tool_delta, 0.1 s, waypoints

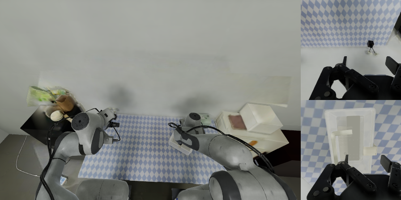R 279 955 429, -3 100 -1, -56 -2 -83, 75. L -251 707 422, 3 88 48, -100 0 8, 88. Camera 1104, 2 74 68, 100 -2 0

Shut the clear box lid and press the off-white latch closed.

R506484506502502502469
